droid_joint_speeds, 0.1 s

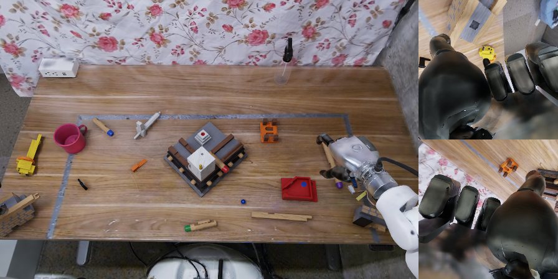R joints -95 -62 40 -135 -25 -5 33, 485 -308 281, 29 21 -93, -95 -3 -30, 68, tips -6 -132 242, -6 -215 242, 9 -150 145, 31 -152 139, 49 -153 126. L joints 101 50 -50 -115 35 1 -43, 388 592 170, 2 -3 -100, 83 56 0, 71, tips -41 132 229, -41 216 227, -17 159 128, 3 163 122, 21 171 111. Camera 109 -12 1041, 49 1 -87, 2 -100 0

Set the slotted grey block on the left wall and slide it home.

[0.01, -0.06, 0.17, 0.27, 0.20, 0.22, 0.15, 0.25, 0.000, 0.000, 0.000, 0.000, 0.000, 0.000, 0.000, 0.000, 0.000, 0.000, 0.000, 0.000, 0.000, 0.000, 0.000, -0.03, -0.08, 0.04, 0.00, 0.13, 0.03, 0.04, 0.22, 0.000, 0.000, 0.000, 0.000, 0.000, 0.000, 0.000, 0.000, 0.000, 0.000, 0.000, 0.000, 0.000, 0.000, 0.000]
